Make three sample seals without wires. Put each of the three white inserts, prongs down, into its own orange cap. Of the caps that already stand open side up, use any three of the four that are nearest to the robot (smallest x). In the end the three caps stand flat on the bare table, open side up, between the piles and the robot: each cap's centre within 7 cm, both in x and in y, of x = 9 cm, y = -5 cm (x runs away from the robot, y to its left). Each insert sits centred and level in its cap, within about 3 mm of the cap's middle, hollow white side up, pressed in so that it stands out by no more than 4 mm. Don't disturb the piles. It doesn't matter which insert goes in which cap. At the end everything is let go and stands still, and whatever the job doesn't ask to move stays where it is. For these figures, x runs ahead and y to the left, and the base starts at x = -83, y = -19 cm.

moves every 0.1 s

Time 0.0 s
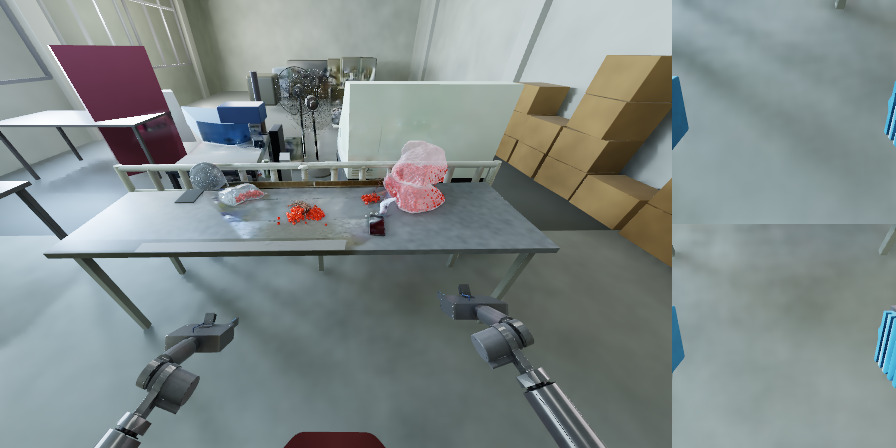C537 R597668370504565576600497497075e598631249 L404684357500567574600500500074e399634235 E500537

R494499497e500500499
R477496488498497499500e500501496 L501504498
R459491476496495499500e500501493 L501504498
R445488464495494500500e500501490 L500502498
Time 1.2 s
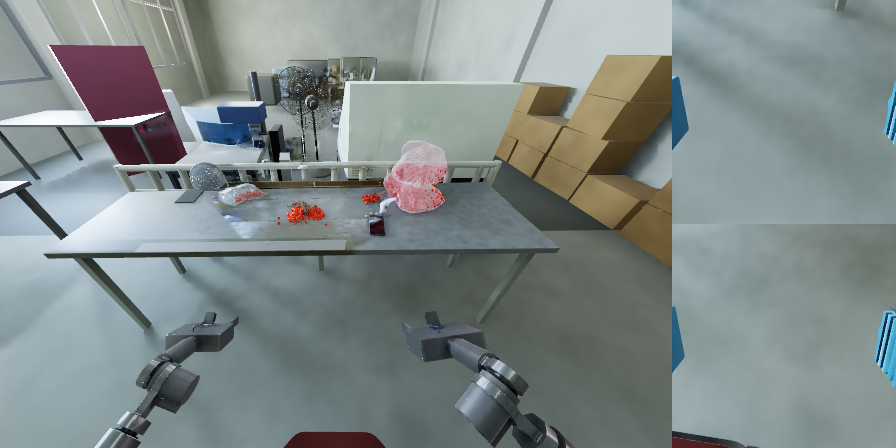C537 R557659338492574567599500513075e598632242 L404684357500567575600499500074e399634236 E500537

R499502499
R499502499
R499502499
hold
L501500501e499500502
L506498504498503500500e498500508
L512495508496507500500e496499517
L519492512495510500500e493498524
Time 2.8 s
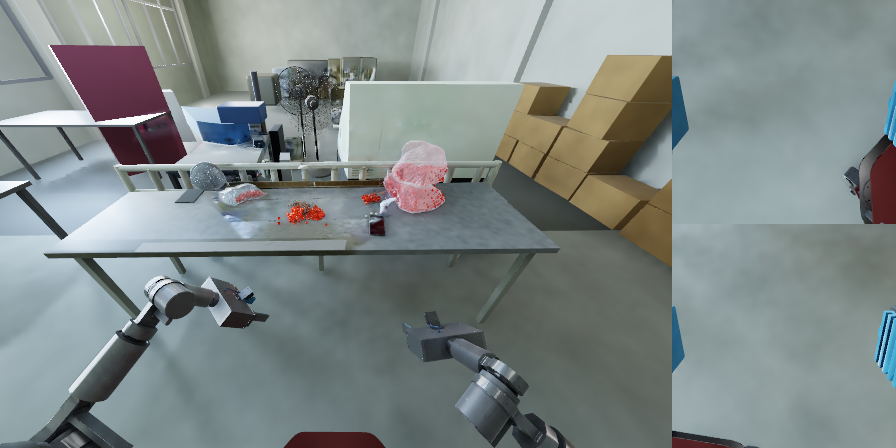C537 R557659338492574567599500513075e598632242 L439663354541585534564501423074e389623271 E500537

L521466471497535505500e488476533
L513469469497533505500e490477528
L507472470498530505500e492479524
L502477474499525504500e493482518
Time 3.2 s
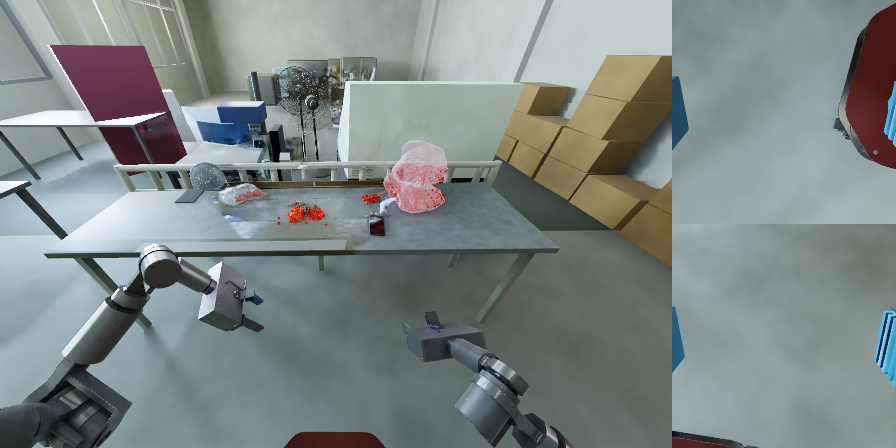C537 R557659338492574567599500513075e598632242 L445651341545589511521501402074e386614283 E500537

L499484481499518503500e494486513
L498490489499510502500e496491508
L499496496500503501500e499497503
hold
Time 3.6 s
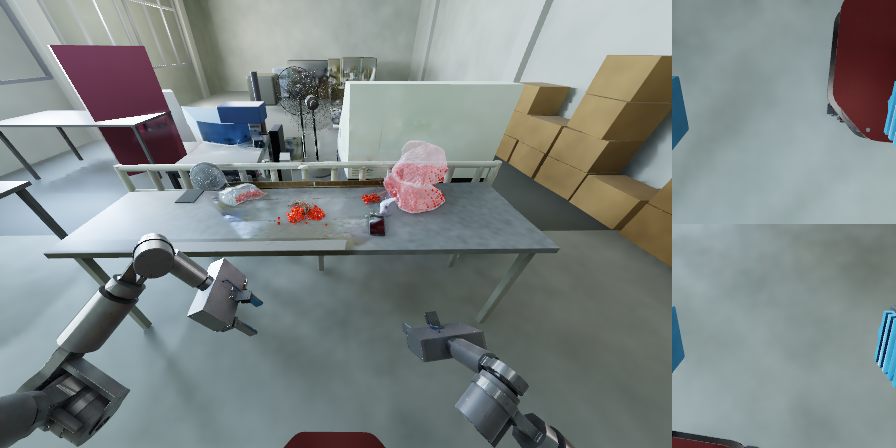C537 R557659338492574567599500513075e598632242 L444647337544590504508501400074e384611286 E500537

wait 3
B505500499
B510501499
B514501500
B517501500
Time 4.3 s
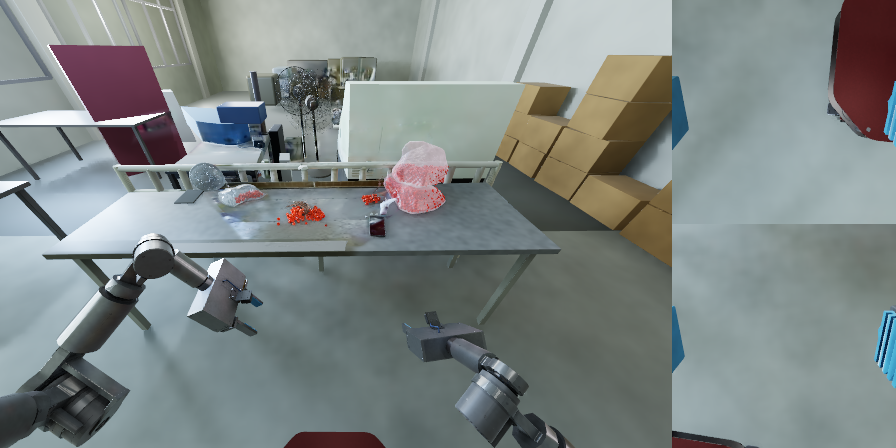C538 R557660335492574567599500513075e597633239 L444648335544590505508501400074e384612283 E500537

B518501500
B518501500
B519502500
B518502500
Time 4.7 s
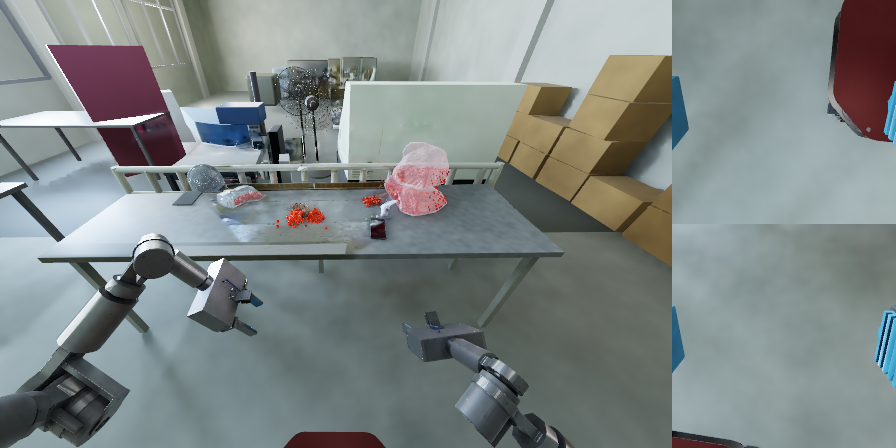C537 R560657336491574567599500513075e602630240 L448646335544590505509501400074e388609283 E500537

B518502500
B518502500
B518502500
B519502500
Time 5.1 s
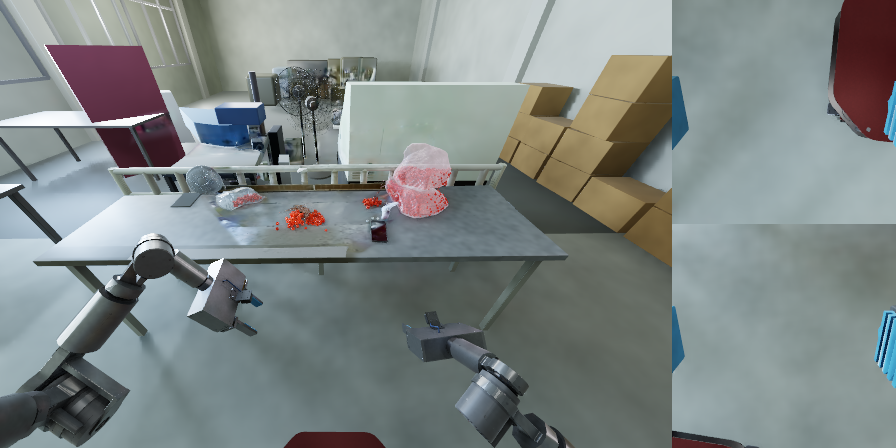C537 R558659337491574567599500514075e599632241 L445648335544590505509501400074e385611283 E500537

B519501500
B519501500
B518501500
B518502500
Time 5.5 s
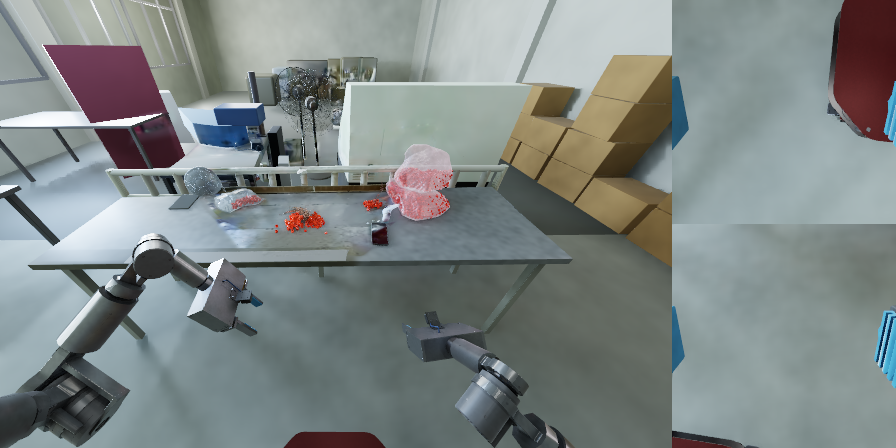C537 R559659337491574567599500513075e600632241 L446647335544590505509501400074e387611283 E500537

B518502500
B518502500
B518502500
B518502500
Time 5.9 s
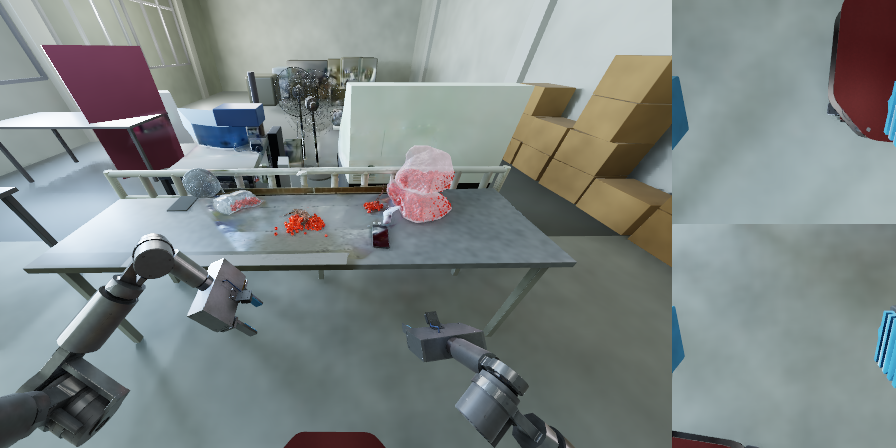C538 R563658334491574567599500514075e604631238 L450647331544590505509501400074e390610279 E500537

B518502500
B518501500
B519501500
B519501500
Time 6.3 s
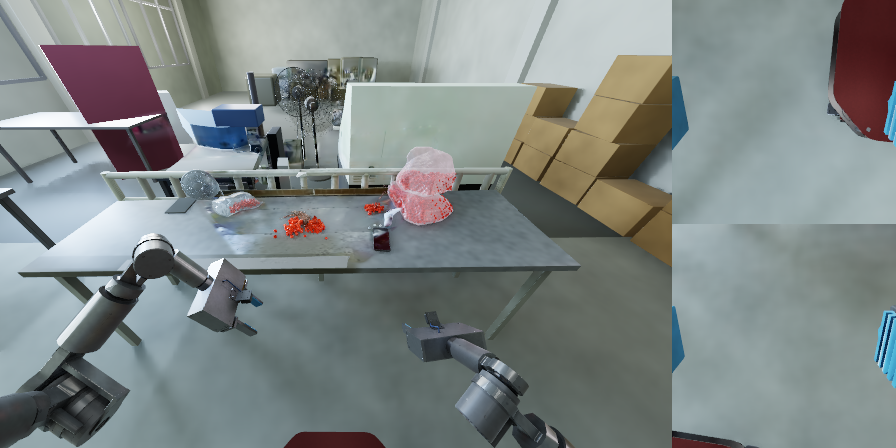C537 R559657337491574567599500514075e600631241 L446646335544590505509501400074e386610283 E500537

B519502500
B518502500
B518502500
B518502500
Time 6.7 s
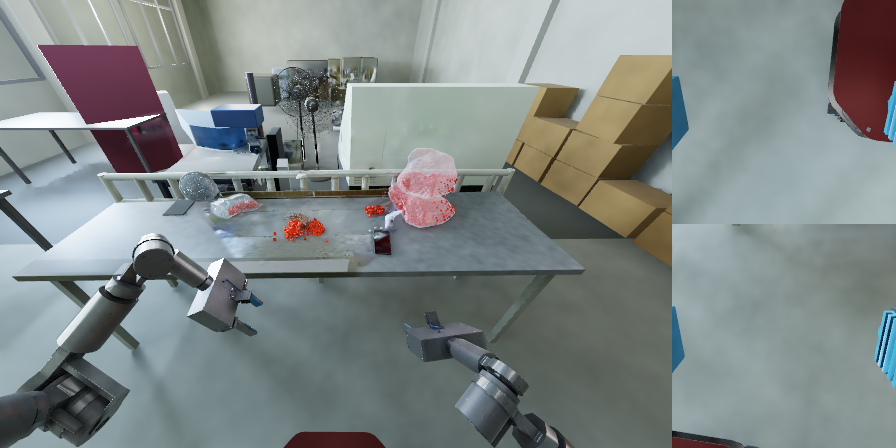C537 R561661336492574567599500513075e601635240 L448650335544590505508501400074e388613284 E500537

B518501500
B518501500
B518501500
B518502500
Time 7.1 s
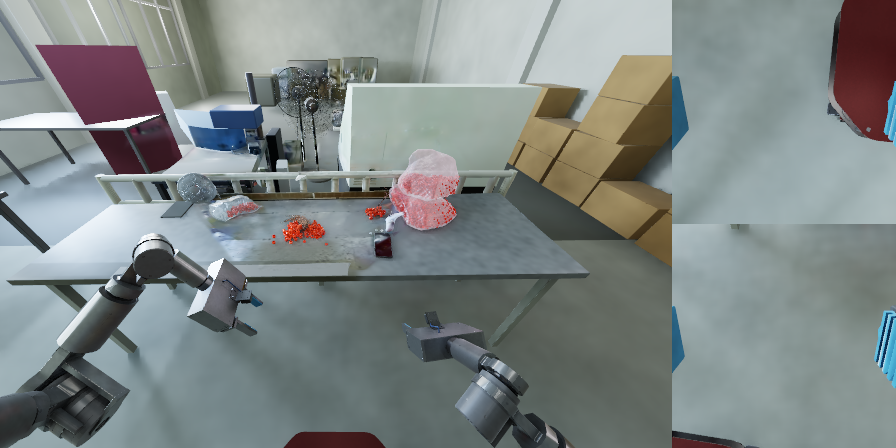C538 R558659336491574567599500514075e600633240 L446648334544590505509501400074e386611282 E500537

B518502500
B518502500
B519502500
B519502500
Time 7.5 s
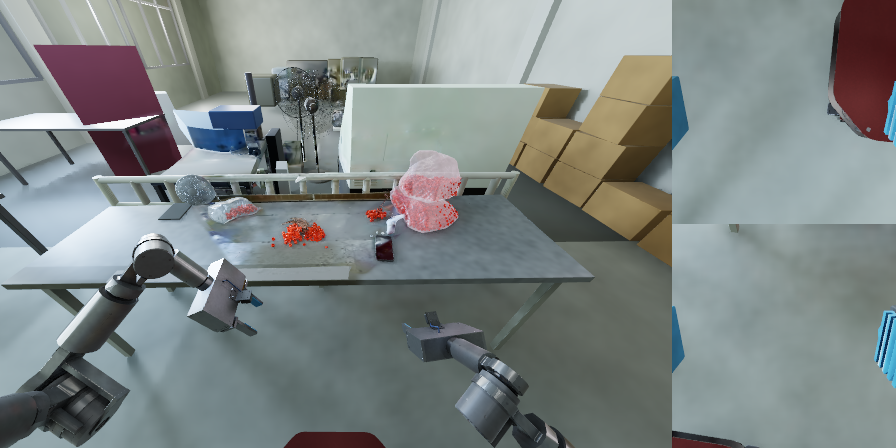C537 R558657336491574567599500513075e599630240 L446645335544590505508501400074e386609284 E500537

B519502500
B518502500
B518501500
B518501500
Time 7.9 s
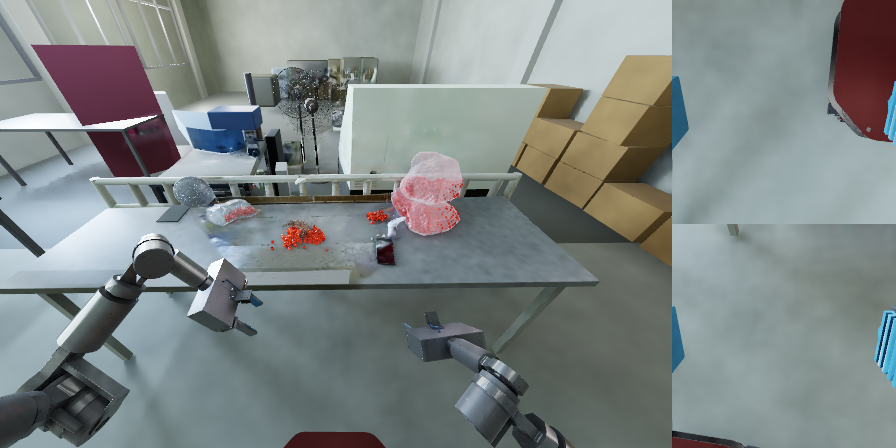C537 R556657337491574567599500514075e598630242 L443645336544590505509501400074e384609283 E500537

B518501500
B518502500
B518502500
B518502500
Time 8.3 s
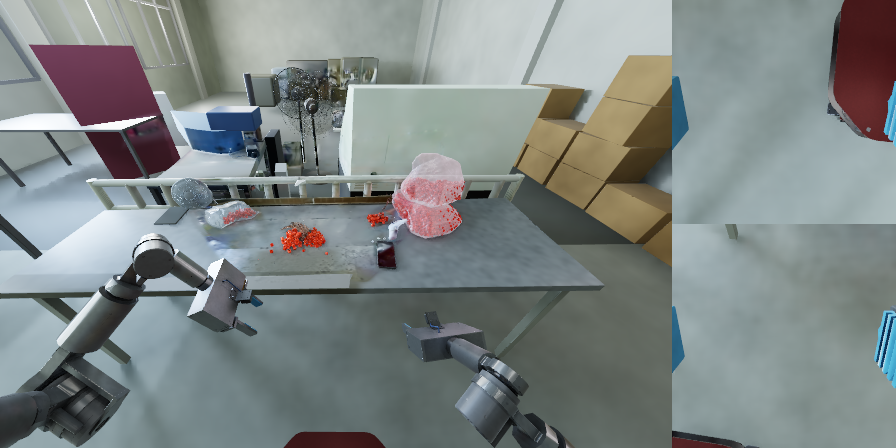C537 R558657337490574566599500514075e601631242 L446646335544590505510501400074e386609282 E500537

B518502500
B519501500
B519501500
B519501500
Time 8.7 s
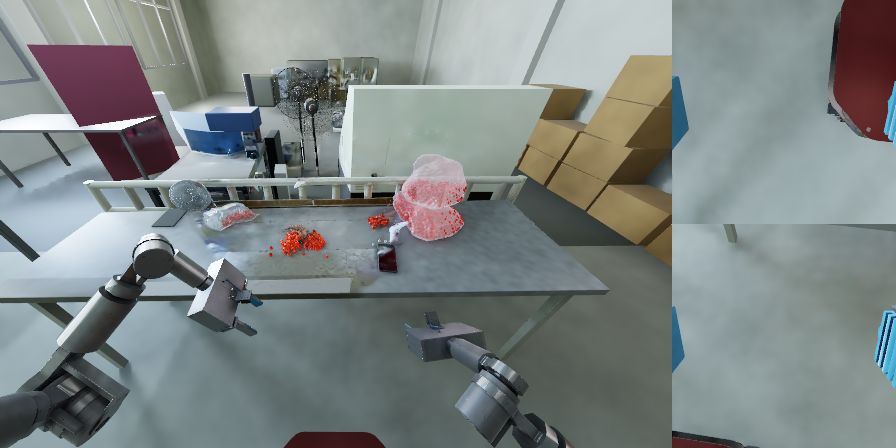C537 R558657338491574567599500514075e600630242 L445646336544590505509501400074e386609284 E500537

B518502500
B518502500
B518502500
B518502500
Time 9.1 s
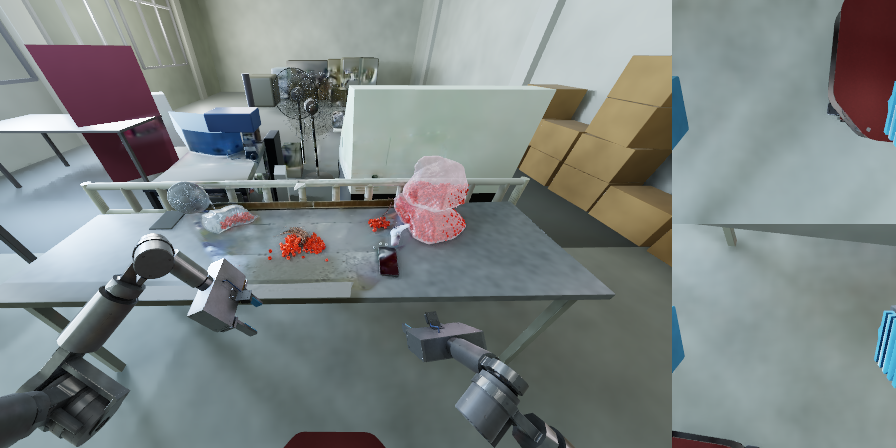C537 R557655336491574567599500513075e598628240 L444644335544590505509501400074e384607283 E500537

B518502500
B518502500
B518501500
B518501500
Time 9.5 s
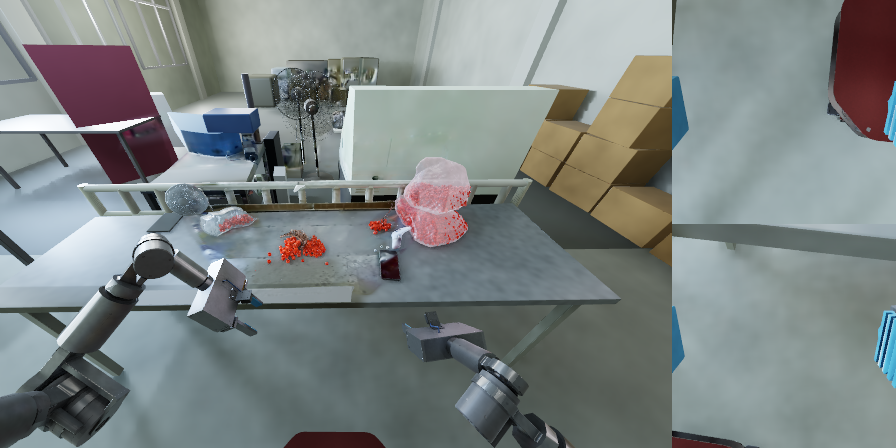C537 R561657337491574567599500513075e602630241 L449646336544590505508501400074e389609284 E500537

B519501500
B519502500
B519502500
B518502500
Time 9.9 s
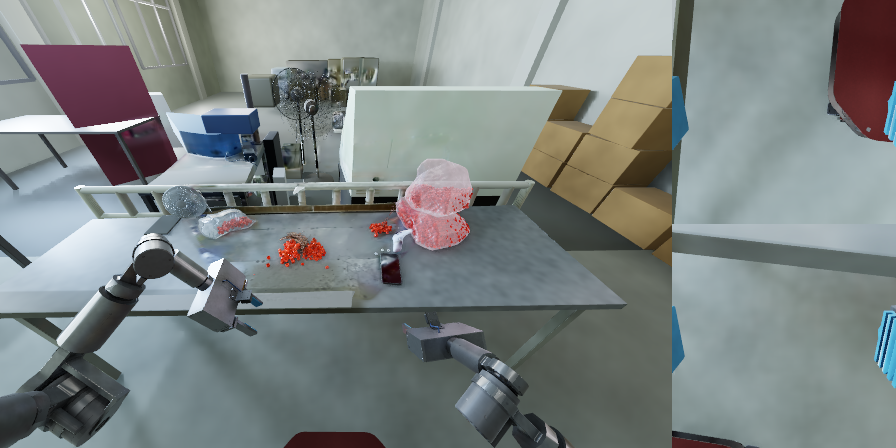C536 R559659341491574567599500514075e601632246 L447647340544590505509501400074e387611287 E500537

B518502500
B518501500
B518501500
B518501500
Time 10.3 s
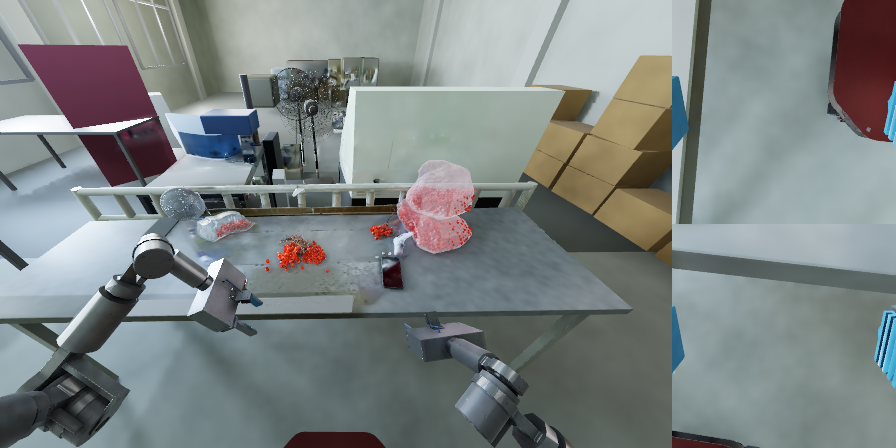C537 R558657336491574567599500514075e600631240 L446646334544590505509501400074e386610282 E500537

B518502500
B518502500
B518502500
B519502500
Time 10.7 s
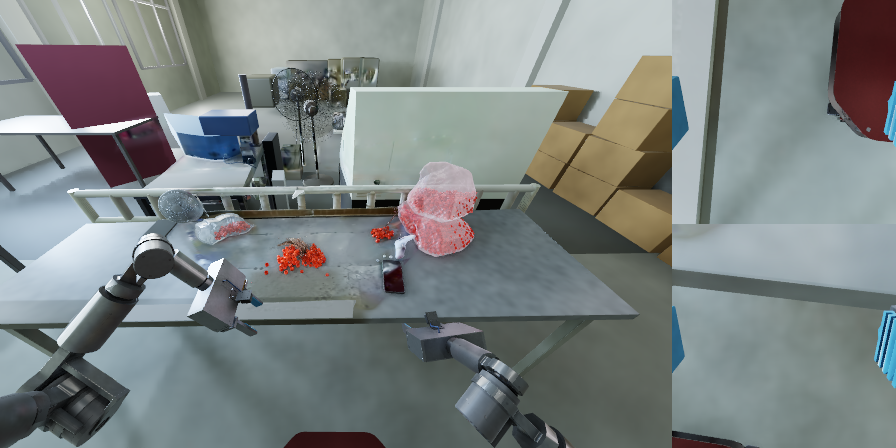C538 R560659338491574566599500514075e602633242 L447648335544590505510501400074e388611283 E500537

B519502500
B519502500
B518501500
B518501500
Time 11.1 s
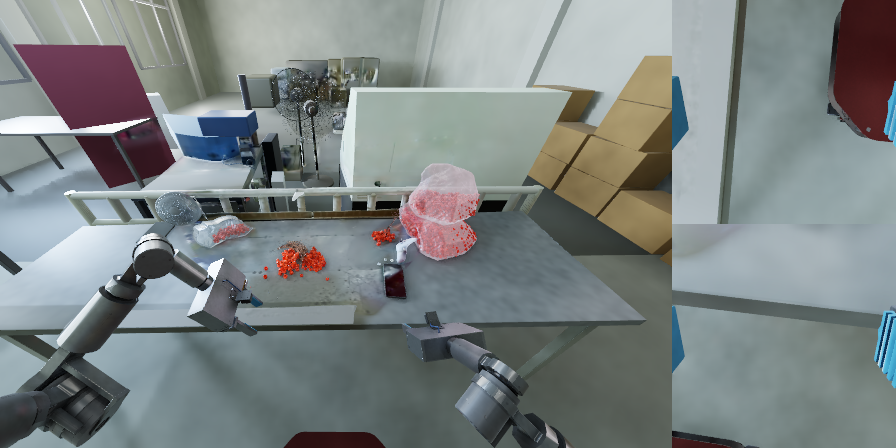C536 R558654339492574567599500512075e598628242 L445643339544590504507501400074e385606288 E500537

B518501500
B518502500
B518502500
B518502500
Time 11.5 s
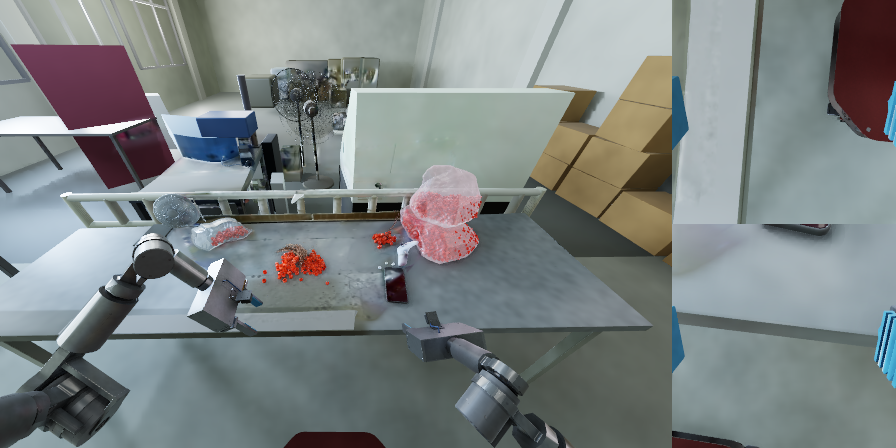C538 R562658338491574567599500514075e603631242 L449647336544590505509501400074e389610284 E500537

B518502500
B518501500
B519501500
B519501500
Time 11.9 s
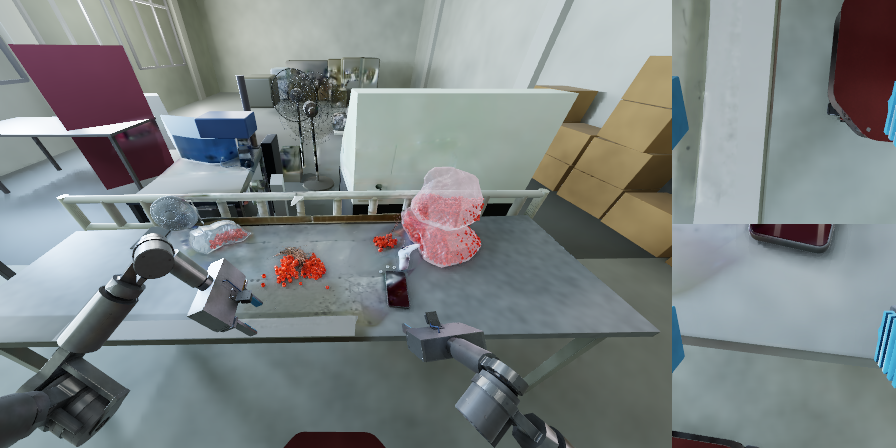C538 R559658335492574567599500513075e600632239 L447647334544590504508501400074e386610283 E500537

B519502500
B518502500
B518502500
B518502500
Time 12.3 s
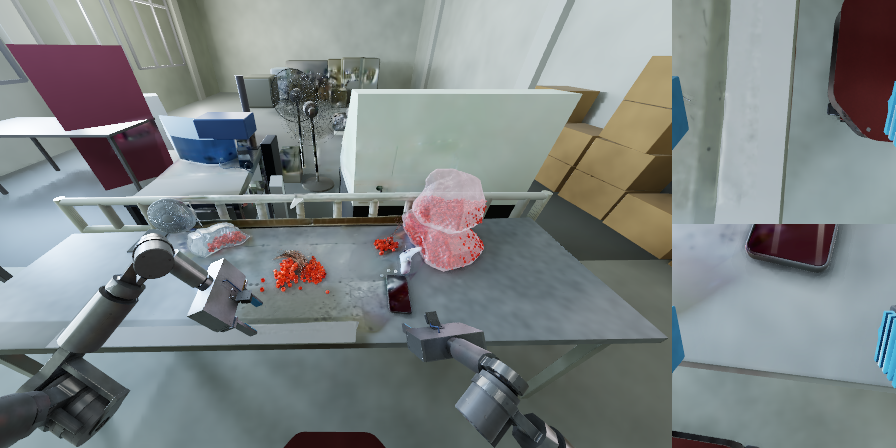C538 R559652338491574567599500514075e601626242 L447641336544590505509501400074e387604284 E500537

B518502500
B518502500
B518501500
B518501500
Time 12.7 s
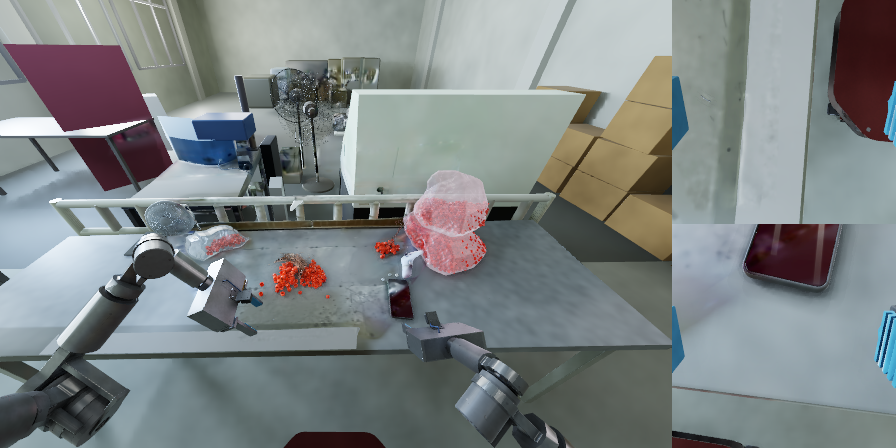C538 R559659336491574567599500514075e601632240 L447648334544590505509501400074e387611281 E500537

B518501500
B519502500
B519502500
B519502500
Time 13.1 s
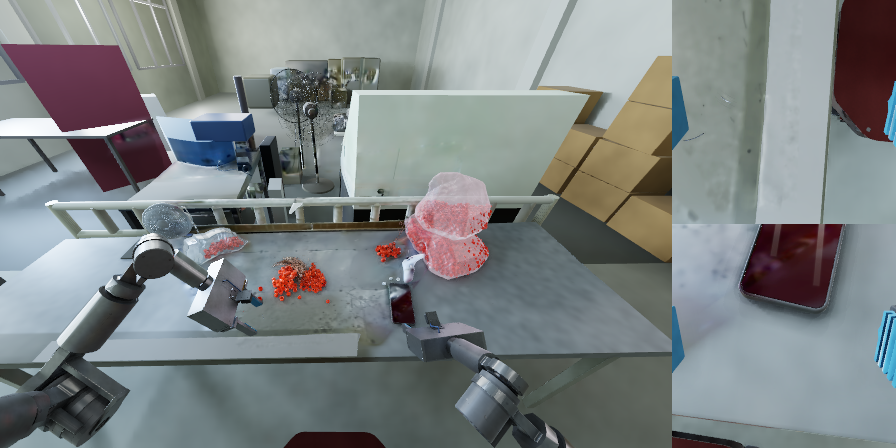C537 R559658335491574567599500514075e601632239 L446647333544590505509501400074e387610280 E500537

B518502500
B518502500
B518501500
B518501500
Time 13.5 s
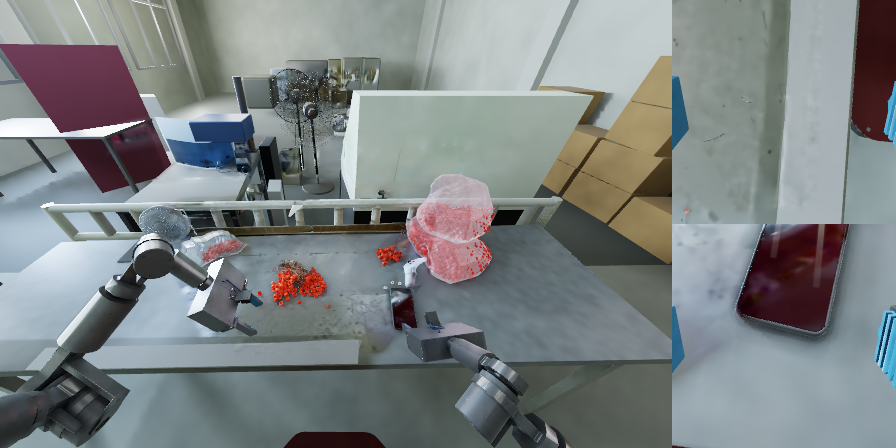C537 R558657336492574567599500512075e597630239 L445645336544590504507501400074e384609285 E500537

B518501499
B518502500
B518502500
B518502500
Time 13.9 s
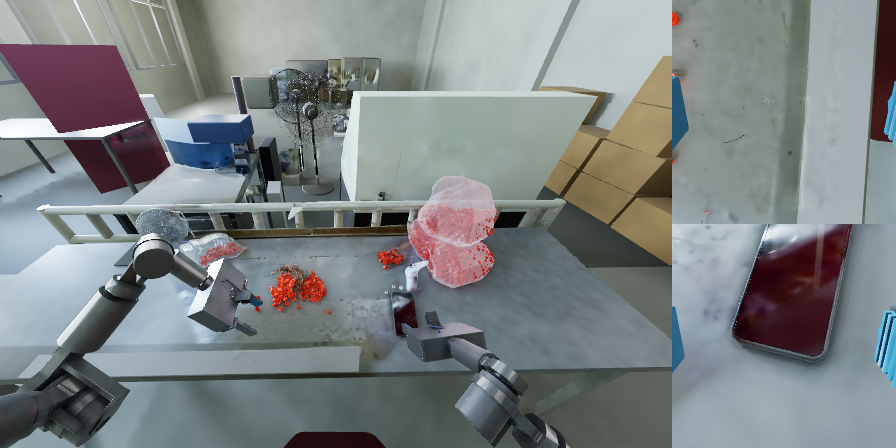C537 R559660336491574567599500514075e601633240 L446648334544590505509501400074e387612281 E500537

B519502500
B519501500
B519501500
B518501500
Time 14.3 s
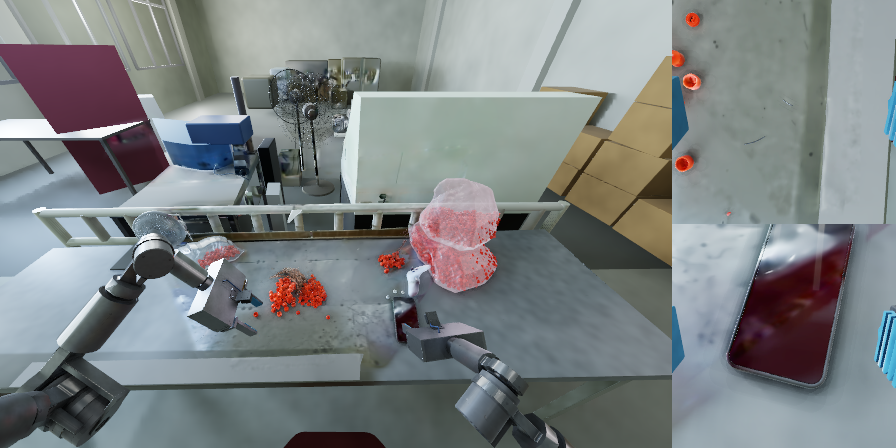C538 R560657337491574567599500514075e601630242 L447645336544590505509501400074e387609283 E500537

B518502500
B518502500
B518502500
B518502500
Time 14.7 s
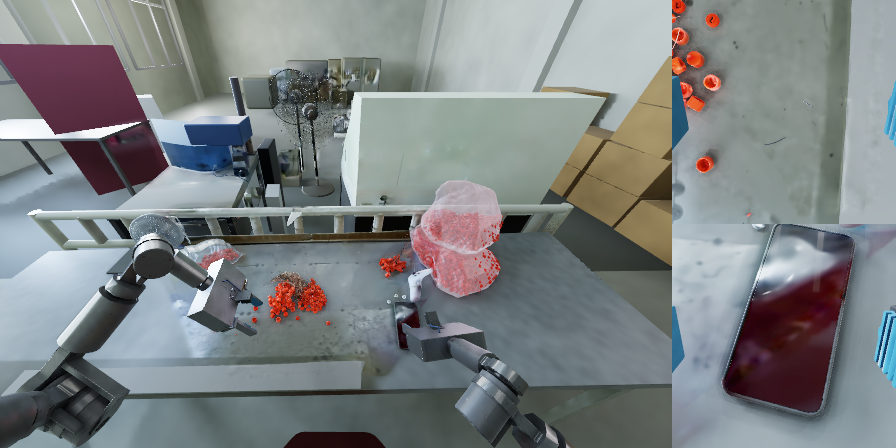C538 R557653333491574567599500514075e599627237 L445642331544590505509501400074e385605278 E500537

B518502500
B518502500
B518502500
B518501500
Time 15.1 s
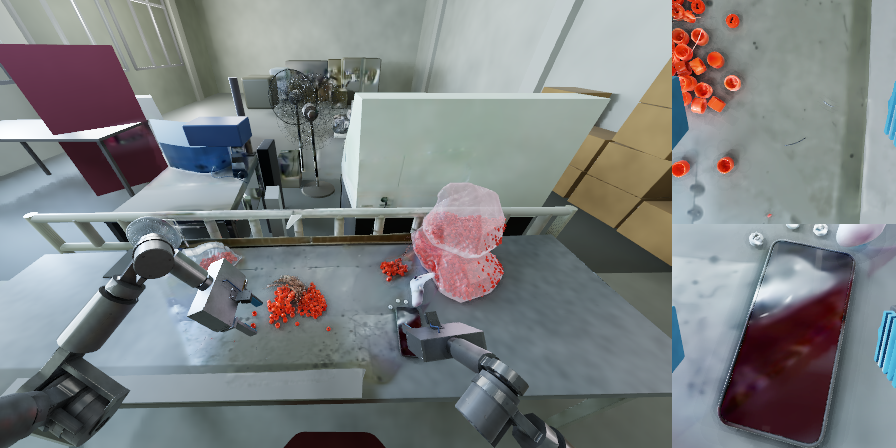C537 R556656336491574567599500513075e597630241 L444645335544590505508501400074e384609283 E500537

B518501500
B519501500
B519502500
B519502500
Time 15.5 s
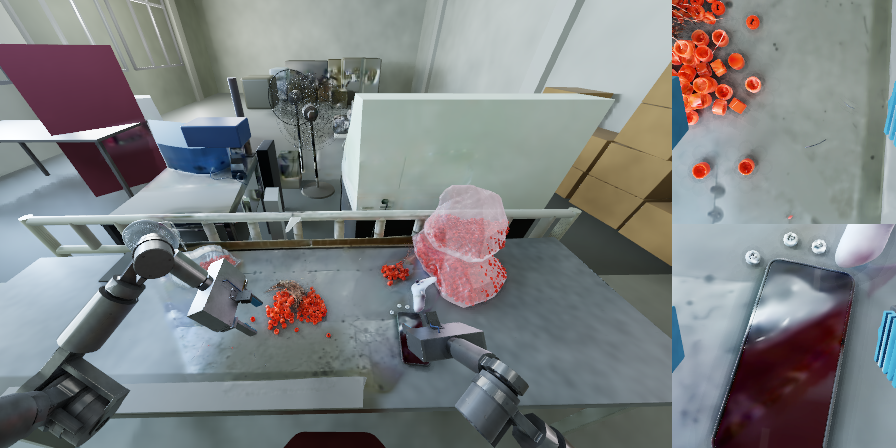C538 R562657332491574567599500513075e603630237 L450646332544590505508501400074e390609280 E500537

B518502500
B518502500
B518501500
B518501500
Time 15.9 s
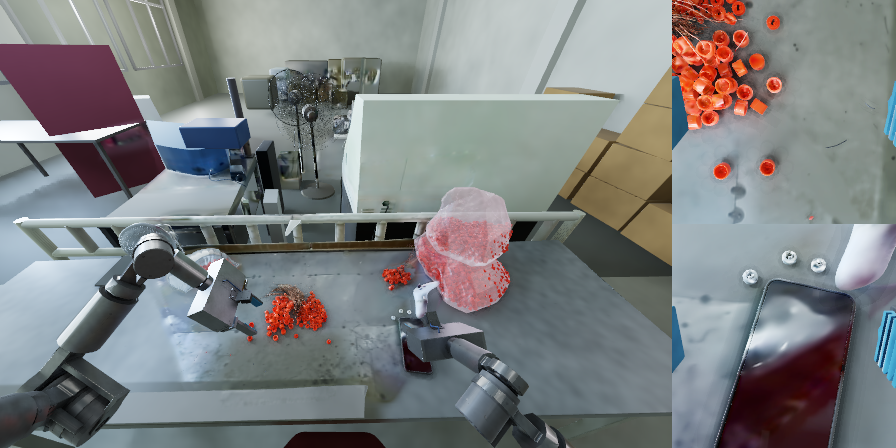C537 R558656338491574567599500514075e599629243 L445645337544590505509501400074e385608284 E500537

B518501500
B518502500
B518502500
B518502500
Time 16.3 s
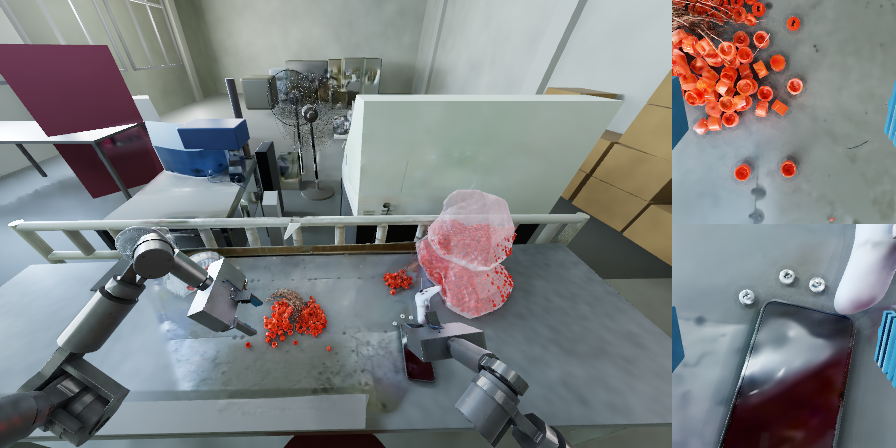C537 R558657336492574567599500512075e598631240 L445646336544590504507501400074e385609285 E500537

B518502500
B518502500
B519502500
B519501500
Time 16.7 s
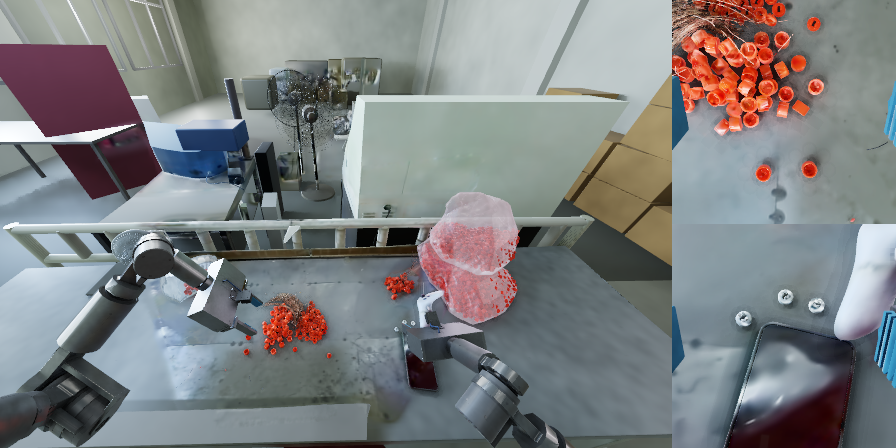C538 R561657336491574567599500514075e603631240 L448646334544590505509501400074e389609281 E500537

B519501500
B518501500
B518502500
B513502500
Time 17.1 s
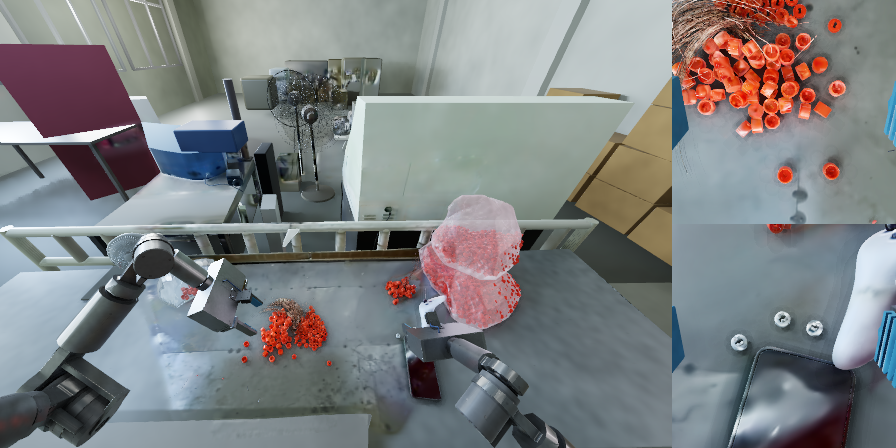C537 R557656332492574567599500512075e596629235 L444644333544590504507501400074e383608281 E500537

B508501500
hold
hold
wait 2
L504508494497500497500e501505495
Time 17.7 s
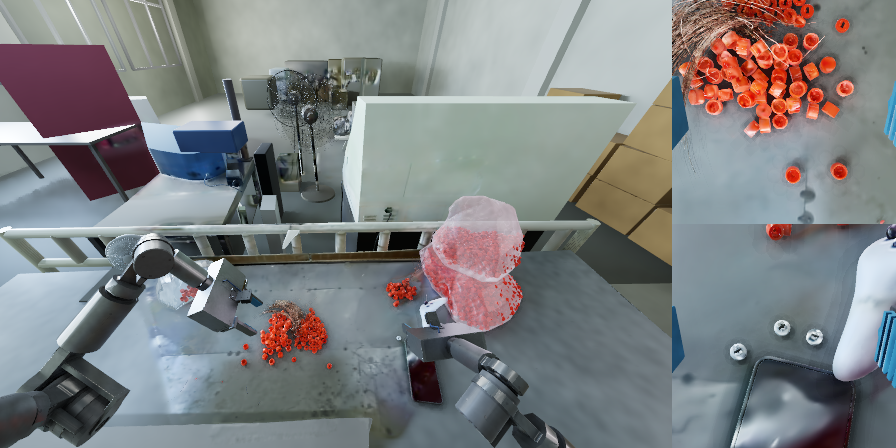C538 R560659333491574567599500513075e601633237 L448649331544590504508500400074e388613278 E500537

L513526480490498489500e503517482
L521542465483495481500e504529465
L523547458480492477500e505533456
L519540462482490479500e505528456
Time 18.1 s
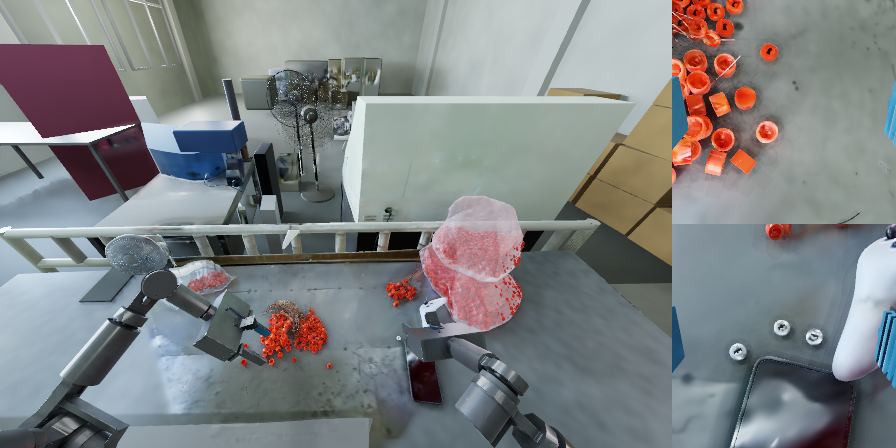C538 R560659333491574567599500513075e601633237 L455665317567574489513474404074e389622267 E500537

L511526475488491486500e504518468
L504510490496496494500e501508485
L501502498
hold
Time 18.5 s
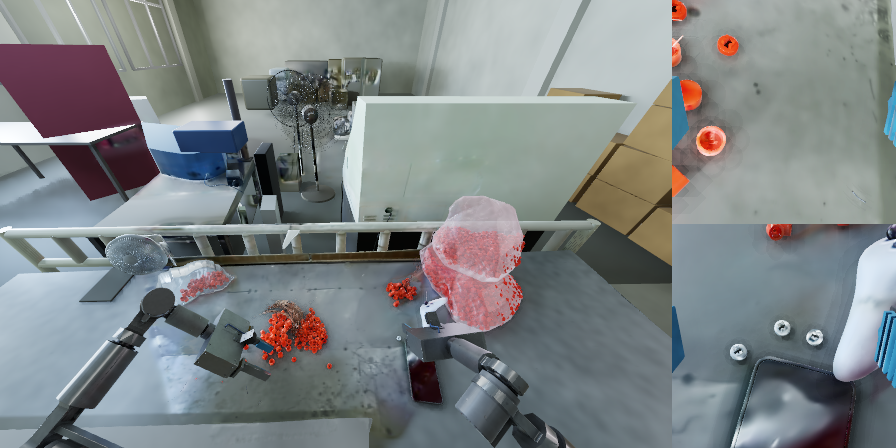C538 R560659333491574567599500513075e601633237 L457670313573567488515466407074e390626260 E500537

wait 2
L500501499
L501503498
L501503499
L501503499
L502503498
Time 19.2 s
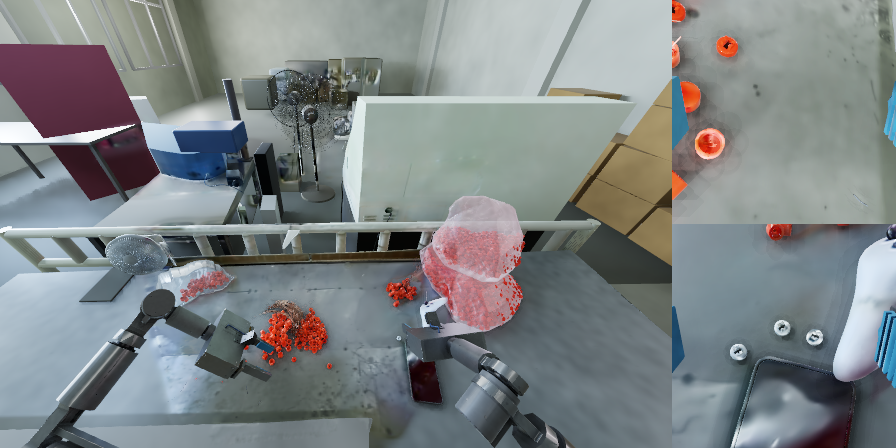C538 R560659333491574567599500513075e601633237 L457670312574567488515467407074e390626259 E500537

L501503498
L501503498
L501503498
L501503498
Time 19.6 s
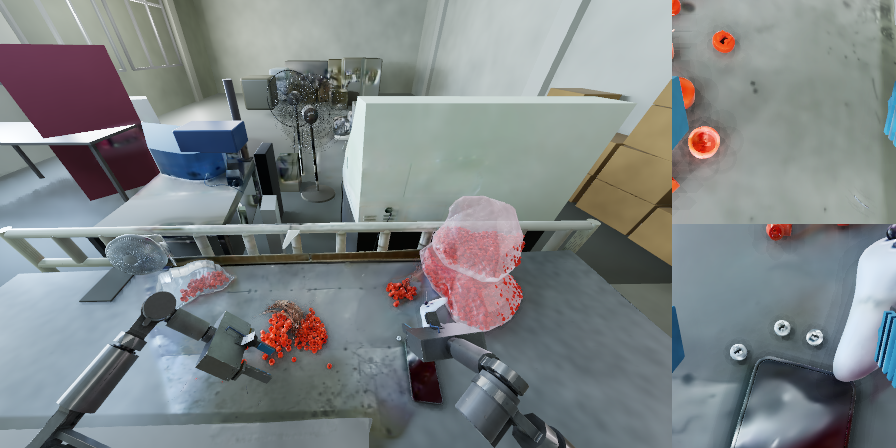C538 R560659333491574567599500513075e601633237 L458671312574567488516466407074e390627258 E500537

hold
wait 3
L500501499
L501502498
L501503497
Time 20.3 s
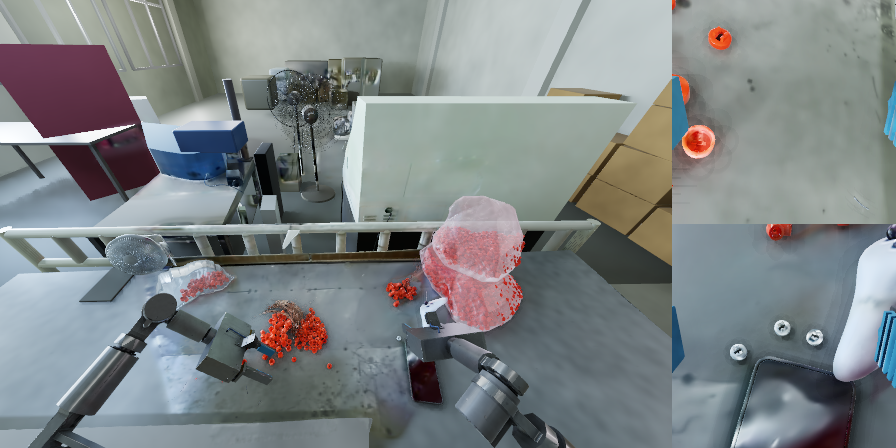C538 R560659333491574567599500513075e601633237 L458672311574567488516466407074e390627258 E500537

L500503497
L500503497
L501502498
L501502498
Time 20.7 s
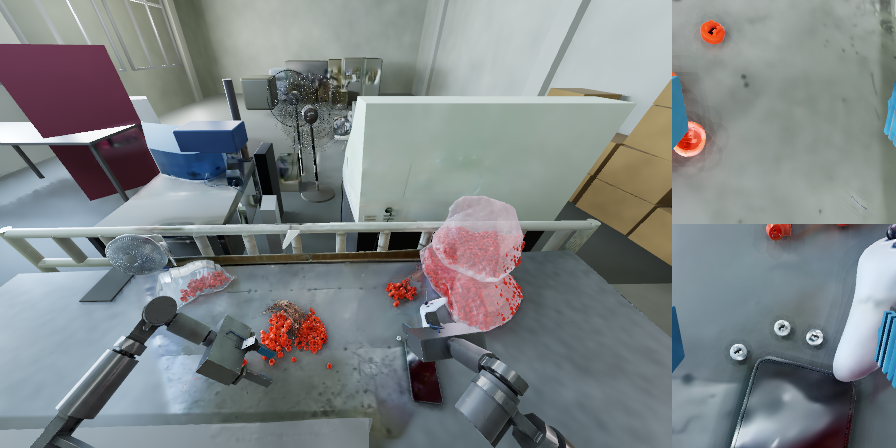C538 R560659333491574567599500513075e601633237 L458673310574567488516466407074e390627257 E500537

L500503497
L500504497
L501504497
L501503497
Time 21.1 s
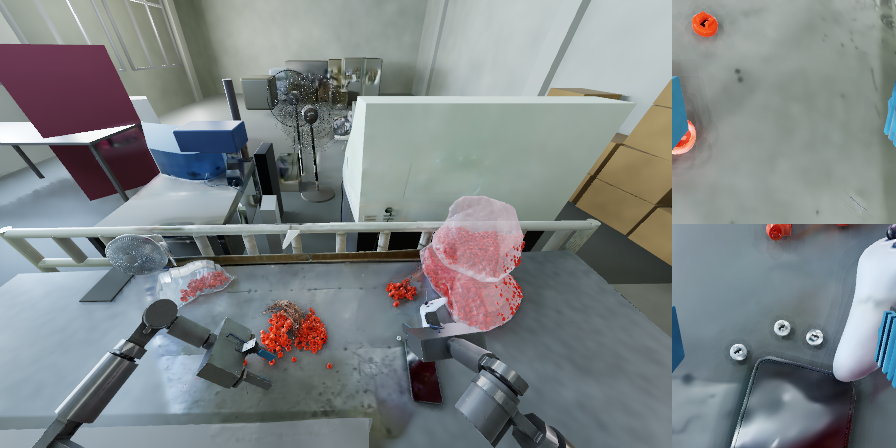C538 R560659333491574567599500513075e601633237 L458675309574567488516466407074e390628255 E500537

L501502498
L500503499
L500504500
L500503500
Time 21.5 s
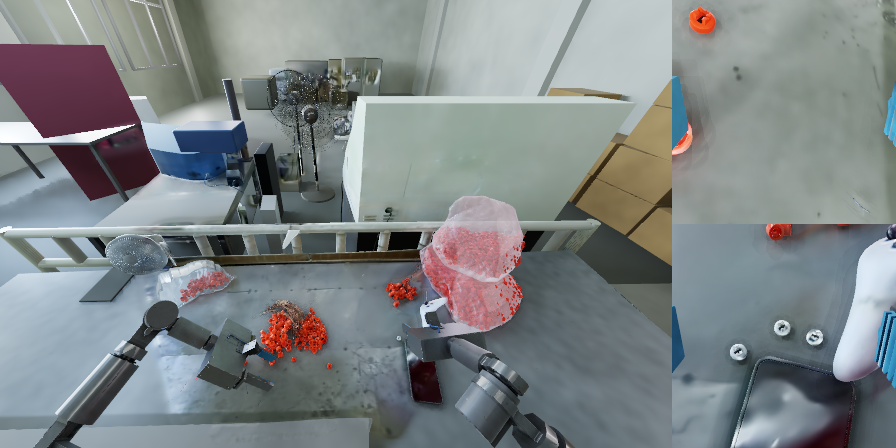C538 R560659333491574567599500513075e601633237 L458675309574567489516467407074e390628255 E500537

L500502500
L500503500
L500503500
L500502500
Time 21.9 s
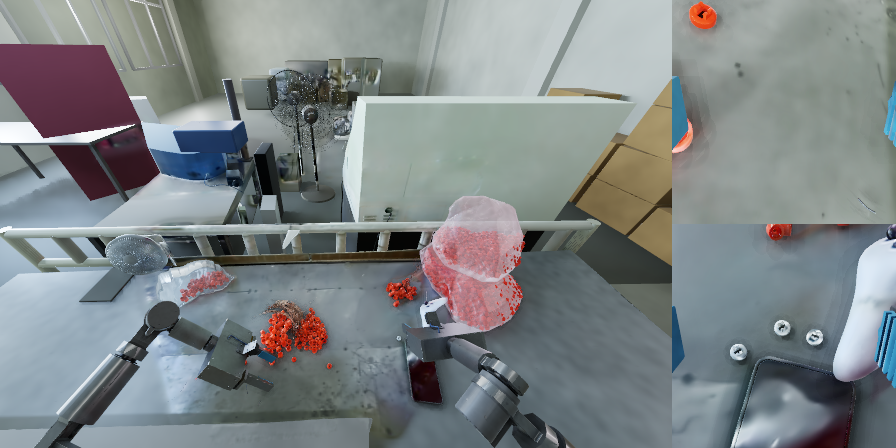C538 R560659333491574567599500513075e601633237 L458676309574567489516467407074e391628255 E500537

L500502499
L500502499
L500502500
L500502500
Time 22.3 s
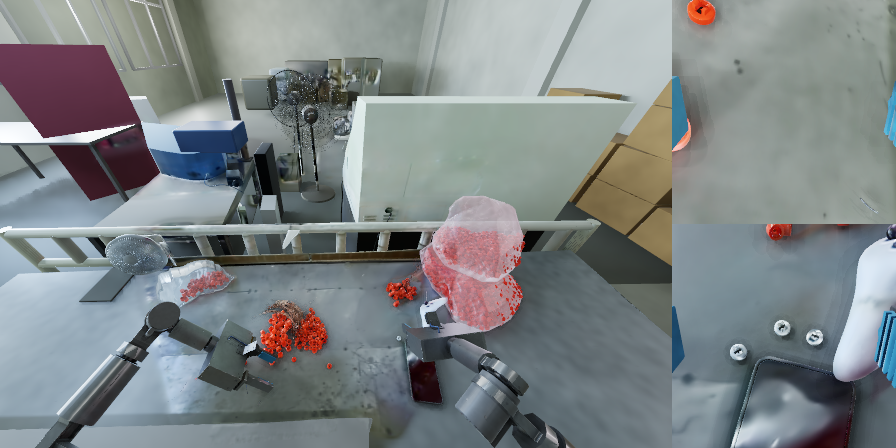C538 R560659333491574567599500513075e601633237 L458677309574567489515467407074e391628255 E500537

hold
L500500500
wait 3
L502500497
L503500494
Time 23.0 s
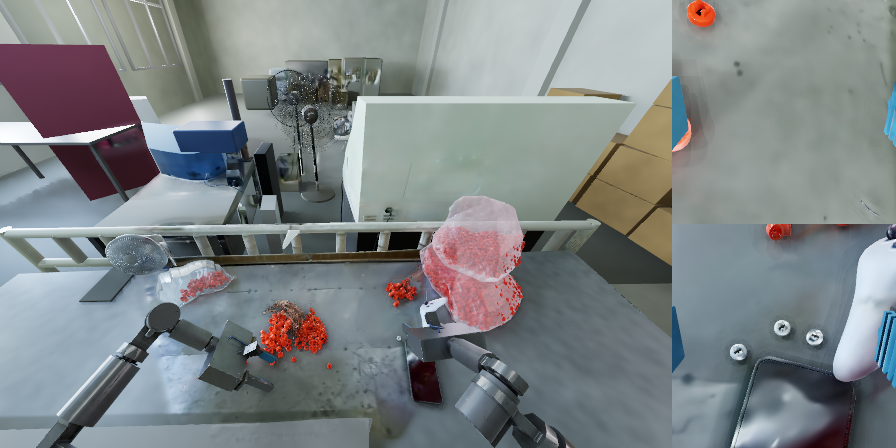C538 R560659333491574567599500513075e601633237 L459677308574567489516467407074e391628254 E500537

L504501492
L505501491
L506500489
L506500488
